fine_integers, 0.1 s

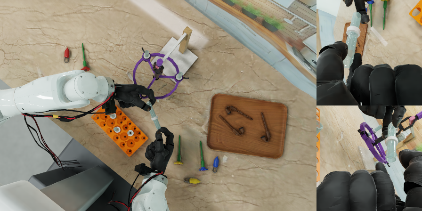R 382 -107 161, 66 67 34, -44 -3 90, 31, tips -31 -114 188, -12 -157 201, -24 -119 109, -11 -114 98, 0 -120 88. L 432 -37 186, -4 -100 -5, 44 3 -90, 13, tips -34 141 198, -28 155 190, -32 128 106, -16 126 95, -5 130 83. Camera 352 -123 1292, 9 6 -99, 61 -79 0
38175,-10733,16063,3424,13984,17664,3069,-3079,-11415,18766,-1183,-15738,20063,-2407,-11907,10852,-1123,-11360,9843,-3,-12028,8833,43216,-3712,18586,5092,20250,-19462,1324,-3375,14084,19806,-2792,15461,19034,-3211,12807,10559,-1580,12605,9502,-525,13032,8310

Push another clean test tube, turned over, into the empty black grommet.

38841,-9959,16275,3434,13829,17746,3235,-3031,-11426,18767,-1148,-15665,20027,-2407,-11907,10852,-1123,-11361,9843,-3,-12029,8833,43215,-3738,18591,5118,20260,-19454,0,-3392,14075,19810,-2803,15481,19044,-3212,12809,10558,-1580,12605,9502,-525,13033,8310
